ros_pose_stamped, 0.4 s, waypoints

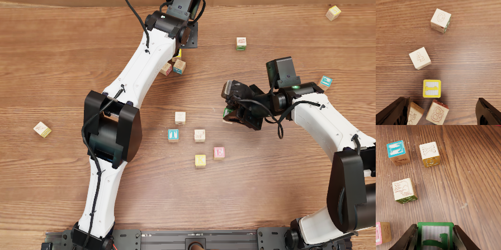R 329 -87 101, 14 65 -74, 96 -27 -5, 29. L 553 44 140, 55 -3 -83, -2 -100 3, 53. Camera 16 33 895, 33 -1 -94, -1 -100 1
right_pose: {position: {x: 0.3291, y: -0.0871, z: 0.1013}, orientation: {x: -0.750, y: -0.556, z: -0.271, w: 0.235}}
right_gripper: {position: 0.0293}
left_pose: {position: {x: 0.5529, y: 0.0438, z: 0.1395}, orientation: {x: 0.957, y: -0.005, z: 0.290, w: 0.015}}
left_gripper: {position: 0.0530}

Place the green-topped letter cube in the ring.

right_pose: {position: {x: 0.3071, y: -0.0828, z: 0.1095}, orientation: {x: -0.644, y: -0.662, z: -0.278, w: 0.263}}
right_gripper: {position: 0.0180}
left_pose: {position: {x: 0.5707, y: 0.0498, z: 0.1151}, orientation: {x: 0.962, y: -0.009, z: 0.272, w: 0.011}}
left_gripper: {position: 0.0541}
